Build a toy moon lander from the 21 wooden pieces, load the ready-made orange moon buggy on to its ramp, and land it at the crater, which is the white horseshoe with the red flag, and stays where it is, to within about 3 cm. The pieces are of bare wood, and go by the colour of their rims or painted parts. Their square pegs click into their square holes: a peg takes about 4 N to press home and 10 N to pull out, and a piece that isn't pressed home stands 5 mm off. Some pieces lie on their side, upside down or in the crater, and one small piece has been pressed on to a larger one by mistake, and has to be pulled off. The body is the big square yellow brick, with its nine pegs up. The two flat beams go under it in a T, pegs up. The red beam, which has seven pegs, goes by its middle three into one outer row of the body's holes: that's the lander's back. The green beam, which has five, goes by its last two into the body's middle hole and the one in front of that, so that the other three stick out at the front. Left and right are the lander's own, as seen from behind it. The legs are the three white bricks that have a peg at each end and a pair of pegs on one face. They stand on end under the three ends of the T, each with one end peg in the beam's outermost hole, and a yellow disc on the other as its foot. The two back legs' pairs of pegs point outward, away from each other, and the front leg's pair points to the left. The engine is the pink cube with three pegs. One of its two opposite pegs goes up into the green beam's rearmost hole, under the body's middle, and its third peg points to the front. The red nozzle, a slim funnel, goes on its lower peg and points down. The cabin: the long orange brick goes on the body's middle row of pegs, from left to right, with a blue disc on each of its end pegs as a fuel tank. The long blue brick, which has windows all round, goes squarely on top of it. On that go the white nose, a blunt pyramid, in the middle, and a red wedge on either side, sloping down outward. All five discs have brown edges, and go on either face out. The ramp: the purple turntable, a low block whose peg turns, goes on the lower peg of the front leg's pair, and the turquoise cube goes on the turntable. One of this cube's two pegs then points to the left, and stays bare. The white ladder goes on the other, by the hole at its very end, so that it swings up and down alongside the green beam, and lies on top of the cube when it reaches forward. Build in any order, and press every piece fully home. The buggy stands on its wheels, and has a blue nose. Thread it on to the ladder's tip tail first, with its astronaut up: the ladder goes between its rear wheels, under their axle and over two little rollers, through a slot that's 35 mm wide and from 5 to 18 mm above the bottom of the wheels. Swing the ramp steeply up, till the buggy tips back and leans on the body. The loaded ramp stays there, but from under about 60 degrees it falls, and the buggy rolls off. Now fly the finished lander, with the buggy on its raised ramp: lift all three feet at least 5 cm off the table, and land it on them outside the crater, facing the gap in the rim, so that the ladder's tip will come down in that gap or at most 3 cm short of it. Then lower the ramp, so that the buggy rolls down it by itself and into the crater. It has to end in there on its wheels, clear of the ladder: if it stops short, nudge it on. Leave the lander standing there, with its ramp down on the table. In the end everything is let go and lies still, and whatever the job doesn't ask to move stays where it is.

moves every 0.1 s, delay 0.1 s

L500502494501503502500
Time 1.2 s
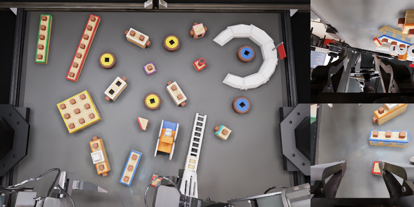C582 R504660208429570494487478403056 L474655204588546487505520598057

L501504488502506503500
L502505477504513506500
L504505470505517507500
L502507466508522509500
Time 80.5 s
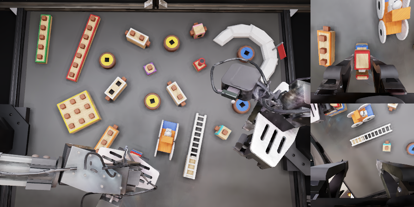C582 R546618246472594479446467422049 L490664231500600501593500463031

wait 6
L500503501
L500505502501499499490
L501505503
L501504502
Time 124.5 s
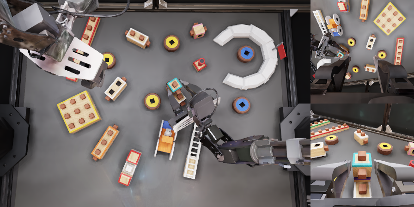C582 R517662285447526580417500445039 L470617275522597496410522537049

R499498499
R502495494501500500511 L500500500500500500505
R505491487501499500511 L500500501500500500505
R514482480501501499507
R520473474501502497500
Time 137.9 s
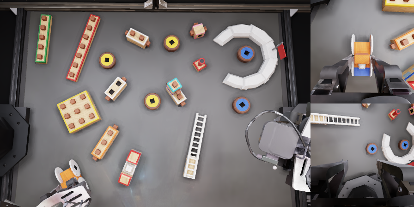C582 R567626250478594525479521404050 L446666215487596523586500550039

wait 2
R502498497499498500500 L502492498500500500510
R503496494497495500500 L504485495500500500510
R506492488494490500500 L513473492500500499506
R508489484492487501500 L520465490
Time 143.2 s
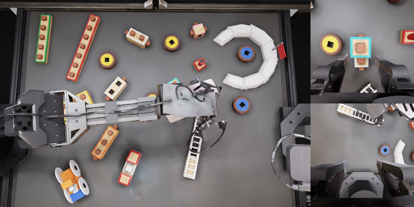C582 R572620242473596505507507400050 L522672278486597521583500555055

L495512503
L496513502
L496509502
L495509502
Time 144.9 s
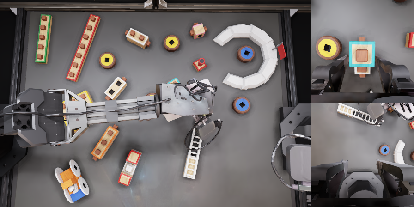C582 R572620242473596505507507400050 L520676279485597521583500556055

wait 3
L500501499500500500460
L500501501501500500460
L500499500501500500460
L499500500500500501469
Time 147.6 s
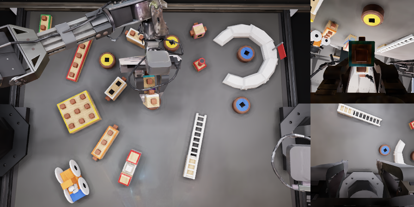C582 R572620242473596505507507400050 L502653270507548413598514516031

L504501505483489485490
L503505506486489487490
L503512505489491490490
L502517503492494493490
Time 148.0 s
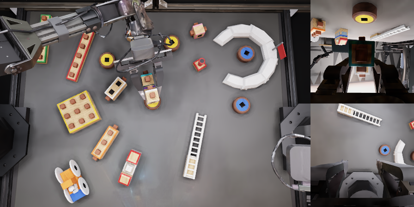C582 R572620242473596505507507400050 L503654272525531408596500527031

L501520500494497497490
L500522498495498500490
L500518497497499500490
L499516498497499501490
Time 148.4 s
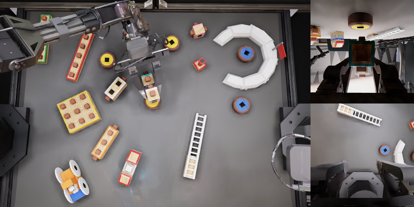C582 R572620242473596505507507400050 L503659273529528409596498529031

L499511497497500501490
L498509498497500501490
L498507498497500500490
L498507498
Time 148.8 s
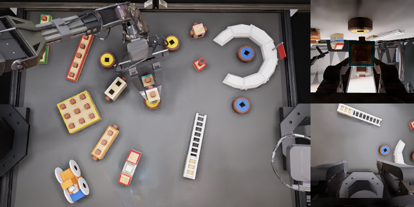C582 R572620242473596505507507400050 L503660273529528409596498529031

L498507498497500501490
L498507498497500501490
L499505498
L499503499
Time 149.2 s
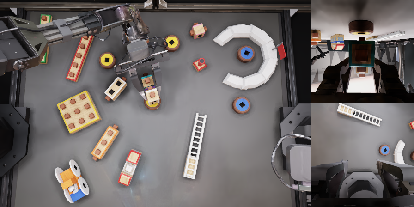C582 R572620242473596505507507400050 L503661272529527408596499529031

hold
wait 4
L501500499
L502500499501500498490
L501501499
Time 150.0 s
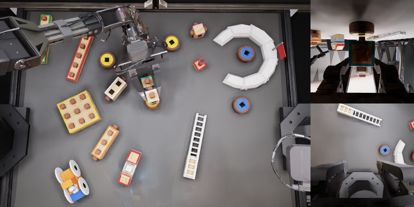C582 R572620242473596505507507400050 L503662272529526408596498529031

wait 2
L501500499
L501502499500500501490
L500505499
L499506499499500502490
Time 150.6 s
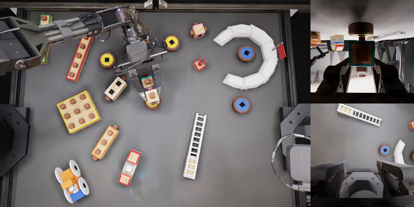C582 R572620242473596505507507400050 L503662272529526408595498530031

L499508499
L499506499
L499506498
L499505499
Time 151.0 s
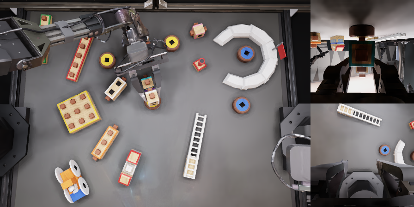C582 R572620242473596505507507400050 L503664272529526408595499530031

L500502499
L500502499
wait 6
L500506500
L500511501501500501490
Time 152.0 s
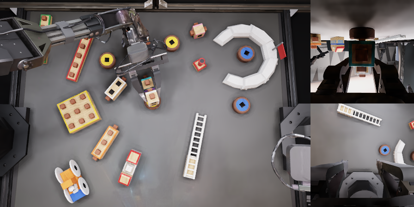C582 R572620242473596505507507400050 L503665272529525408595499530031

L500510502
L500511502502500502490
L500513501
L500516502503499502490
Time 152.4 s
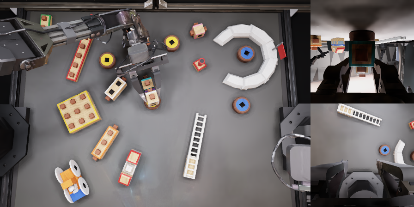C582 R572620242473596505507507400050 L503665272528525408596500529031

L500517503503498502490
L500517503503498502490
L500517503503499502490
L500513503502499501490
L500510501
L500510501
L500510502
L500511501
L500511502
L500511502
L500511502
L500511501
L500511501
L500511502
L500511502
L500511501
L500511502
L499511502
L500511502
L500504501501500500490
L500499500
L500499500500500500514
L500500500500500500509
L500500499500500500507
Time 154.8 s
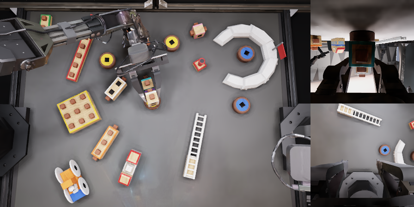C582 R572620242473596505507507400050 L503666272528526408596500529040

hold
hold
L501498500
R500500500500500500506 L500493505500500500511
R501500500500500500506 L499488510500500500511
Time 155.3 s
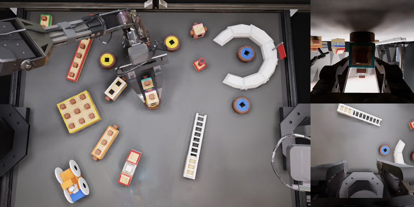C582 R572620242473596505507507400052 L503666272528526408596500529044

R500500500 L495476518501499501506
L491468524502498503500
R494499502500503497500 L482453526508496511500
R489499504499506495500 L474443523512494519500
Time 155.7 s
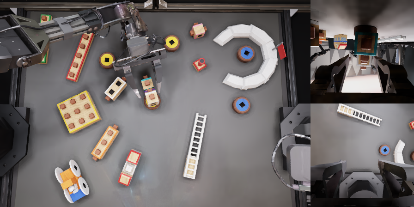C582 R571620242473596505506507400055 L499659277527529408595509530050

R476499510498512492500 L469444515515491523500
R467499515497516489500 L465452506515488525500
R456504525496521485500 L463458502516486525500
R449510532495524483500 L462462501517484524500
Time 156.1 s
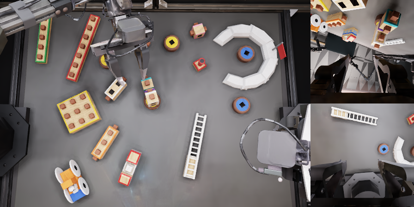C582 R561620246487599506490505401055 L488643280523552418583533545050

R449516541493526484500 L460465501516482522500
R453520545492525485500 L459467500516480521500
R461525548492523487500 L458470500516478519500
R466527550492522488500 L458474500516477518500
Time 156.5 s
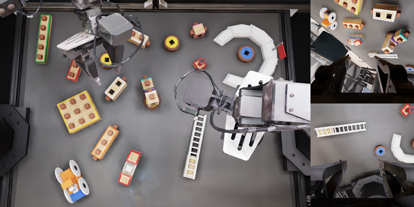C582 R543629261509600499462502408055 L473631279522572435558544568050

R472530551492521489500 L463480501514480514500
R477532553491520490500 L469484501512483511500
R485535553491519490500 L477490501509487507500
R490535554491519491500 L483493501507489505500
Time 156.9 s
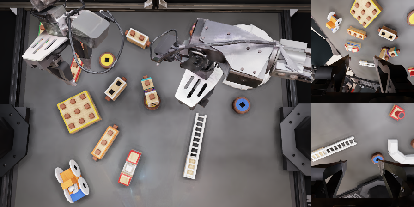C582 R534644281523596483438501421055 L461624278522585452532540586050

R495537552491519492500 L490497502504494503500
R499538551491518493500 L496500502502497501500
R504534545492516494500
R506529539493514496500
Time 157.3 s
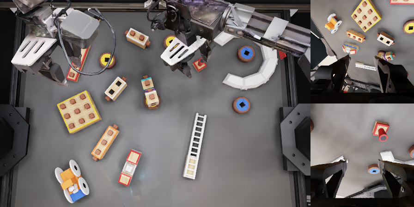C582 R533658297528591469424501435055 L459624278522586454529539588050

R506522529494511498500 L500500502
R506517522495508498500 L500500502
R504510514497506499500
R503505510499504500500
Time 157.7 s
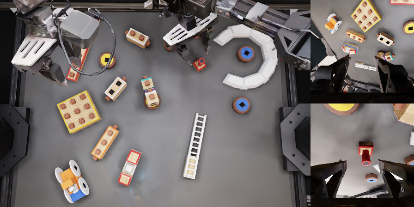C582 R536668306528587459417500444055 L459624279522586455529539588050

R501499505
R499494502
R499492501
R498490501
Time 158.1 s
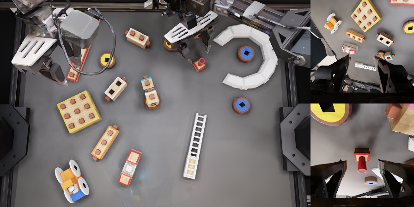C582 R536670307528587458416500445055 L459624279522586455528538588050

R498490501
R498491500
R499491501
R499491501
R498491501
R499493501
R500497500
hold
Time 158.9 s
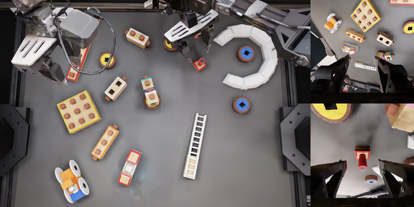C582 R536668307527587459416500445055 L459624279522586455528538588050

hold
hold
hold
R501506501499501500500
R504512501499502499500
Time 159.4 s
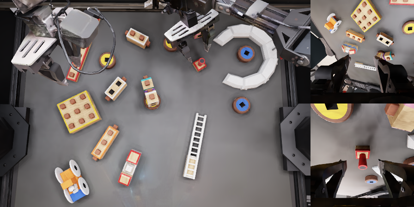C582 R536668307526587459416499445055 L459624279522586455528538588050

R505517498
R507520496
R507520493
R505515494
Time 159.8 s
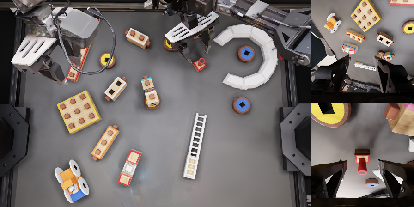C582 R537672307525588459415499447055 L459624279522586455528538588050

R505513495
R505513494
R505513494
R505512494
